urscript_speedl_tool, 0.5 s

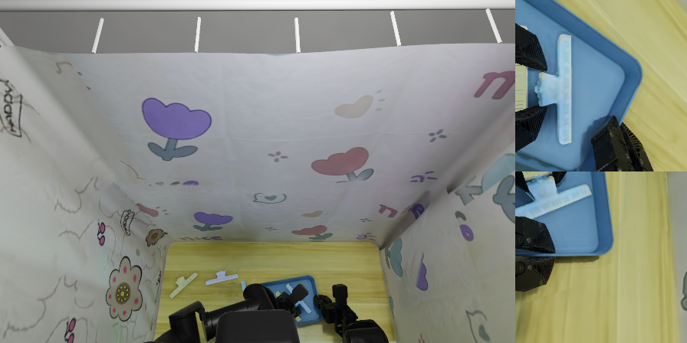R 245 1423 199, -28 82 51, 96 22 17, 2. L 139 1431 179, 33 91 27, 63 0 -78, 44. Camera 1446, -1 87 50, 100 1 0

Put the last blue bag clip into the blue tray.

speedl(in_tool([0.000, 0.000, 0.000, 0.00, 0.00, 0.00]), a=5) # right
rq_move(255) # right
speedl(in_tool([-0.001, 0.000, -0.003, -0.01, 0.00, 0.01]), a=5) # left
rq_move(116) # left
